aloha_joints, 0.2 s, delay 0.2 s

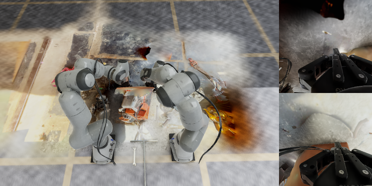R joints -125 -25 148 -130 44 137 -159, 437 -78 36, -20 20 -96, -53 -85 -7, 0. L joints 26 31 -43 -128 23 132 141, 431 140 29, -30 0 -95, 9 -99 -3, 0. Camera -193 16 1232, 46 0 -89, -2 -100 -1
[0.454, 0.540, -0.753, -2.236, 0.393, 2.307, 2.465, 0.00, -2.182, -0.428, 2.587, -2.275, 0.766, 2.394, -2.775, 0.00]

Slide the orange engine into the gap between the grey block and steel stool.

[0.468, 0.516, -0.777, -2.279, 0.370, 2.315, 2.463, 0.00, -2.167, -0.403, 2.591, -2.312, 0.769, 2.399, -2.769, 0.00]
